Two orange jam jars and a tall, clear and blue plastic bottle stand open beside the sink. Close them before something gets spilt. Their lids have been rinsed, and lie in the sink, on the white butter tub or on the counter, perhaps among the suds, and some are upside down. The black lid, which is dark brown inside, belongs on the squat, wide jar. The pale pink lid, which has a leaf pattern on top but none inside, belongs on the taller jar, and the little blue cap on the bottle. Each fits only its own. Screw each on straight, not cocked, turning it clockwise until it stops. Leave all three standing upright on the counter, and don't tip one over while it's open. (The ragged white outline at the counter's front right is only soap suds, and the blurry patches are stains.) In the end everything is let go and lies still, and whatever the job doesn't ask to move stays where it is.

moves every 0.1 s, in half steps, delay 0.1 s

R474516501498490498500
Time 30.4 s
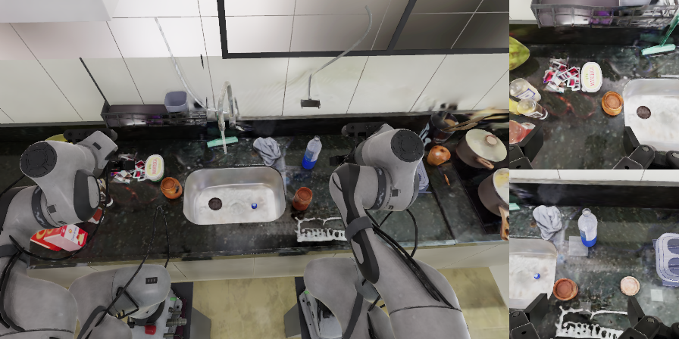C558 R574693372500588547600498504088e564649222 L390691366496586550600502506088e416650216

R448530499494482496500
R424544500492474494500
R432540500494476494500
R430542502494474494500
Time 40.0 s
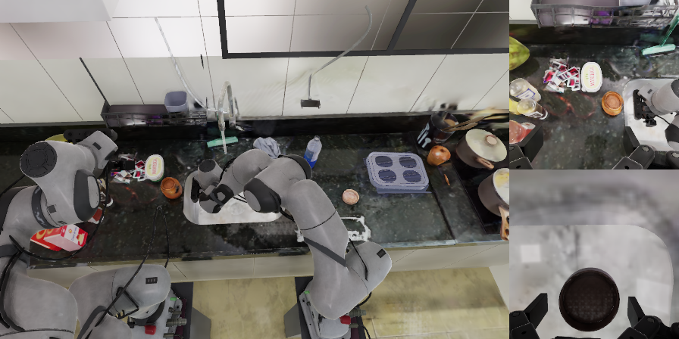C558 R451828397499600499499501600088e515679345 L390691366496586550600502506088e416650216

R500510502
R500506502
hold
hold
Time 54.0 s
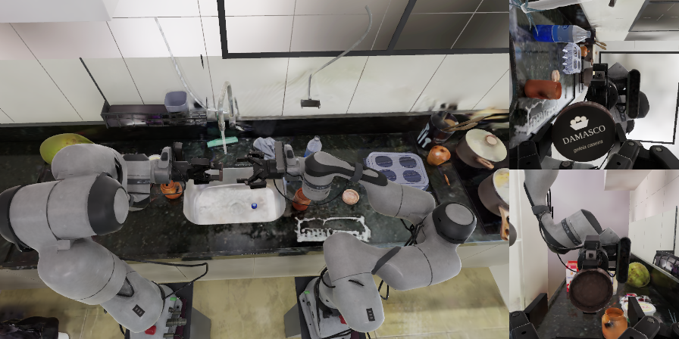C558 R479719381400500497497502600088e638702317 L467723381598517504517401502070e405623296

R500502496 L415482483499500550490
R500502496e498472502 L419484479501500550490
R478522501500500498500e486484527 L429490480499500546490
R458542508500500496500 L437498480500502542490
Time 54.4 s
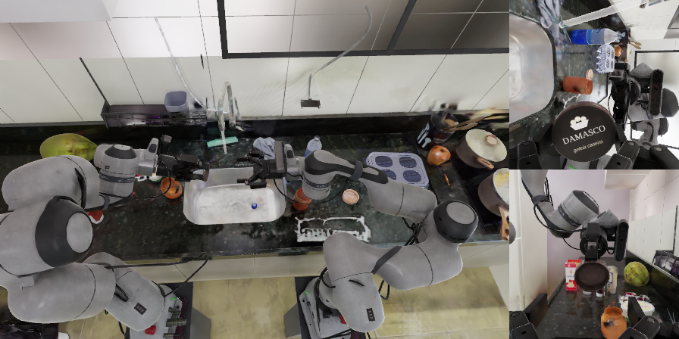C558 R479720381400500497497501600088e637700318 L455722380592539504539408502070e396622283

R445556515500500494500 L447504483498502538490
R433570522498502494500 L449514485498502538490
R428576526498504494500 L449520485498502538490
R434574528498504496500e448536577 L451522487498502538490
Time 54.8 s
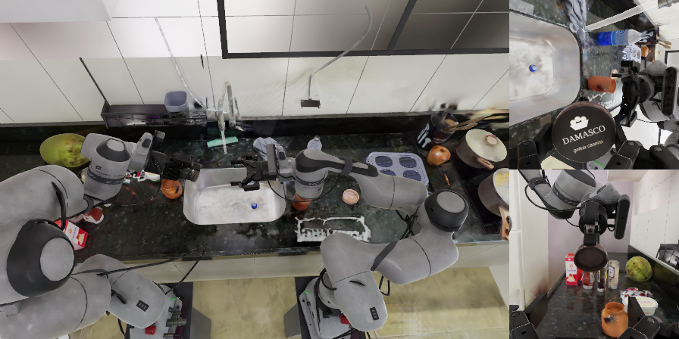C558 R472726382400504496496500600088e633699326 L446721379583556504556417502070e392623272

R434572528498504498500e446542573 L451526487498502538490
R434570530498506498500 L449530489496502540490
R436570530496506498500 L451530489496502538490
R432572528496506498500 L450536491496502538490
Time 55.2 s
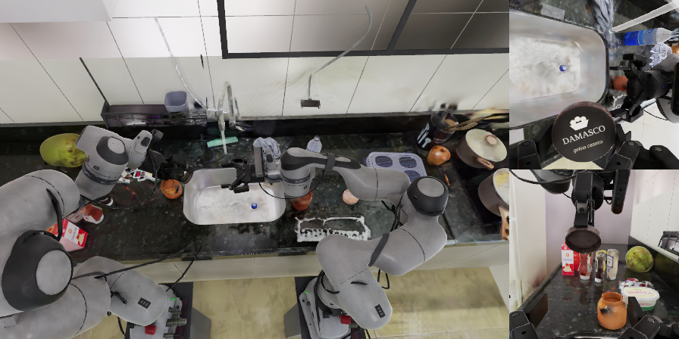C558 R462737385401509496496499600088e624701338 L437725378569572504572431503070e393623268

R430574528496506500500 L448542493496502538490
R432574526496506500500 L450546493496502538490
R431578524494506500500 L450554493496502538490
R429582524494506498500 L448562495496502540490
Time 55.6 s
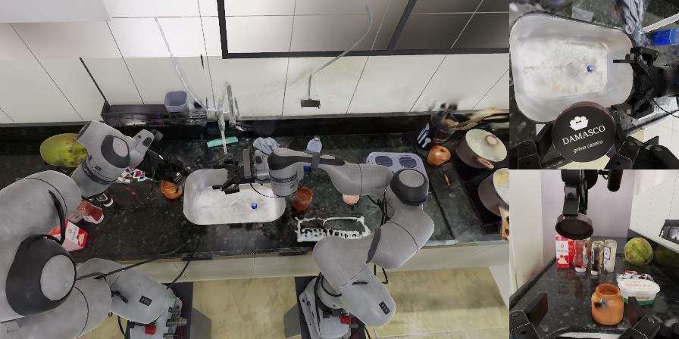C558 R454745388401512496496498600088e616704346 L431729378557582504582443503070e395623267

R431580522494506498500 L450564495494502540490
R429584520496506498500 L450574497494502540490
R427588520496506498500 L450582499494502542490
R431588518496506496500e426560534 L452582501492502540490
